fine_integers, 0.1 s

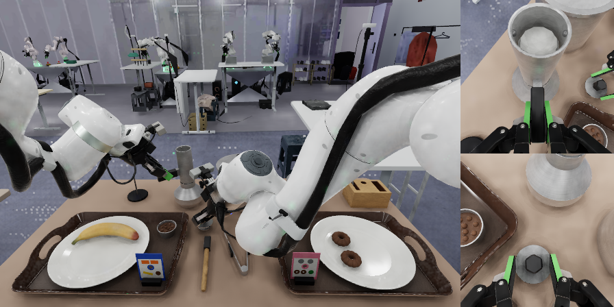R 509 83 39, 45 46 -76, 72 -70 0, 50. L 605 214 138, 34 -54 -77, -85 -53 0, 19. Camera -102 -24 555, 90 3 -43, 3 -100 -2
50914,8307,3920,-25079,-10642,-9172,4997,60538,21370,13808,23485,-12924,8464,1932

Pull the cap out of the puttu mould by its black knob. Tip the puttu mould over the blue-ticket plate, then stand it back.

50915,8281,3919,-25072,-10633,-9193,4970,60536,21371,13787,23485,-12924,8466,12
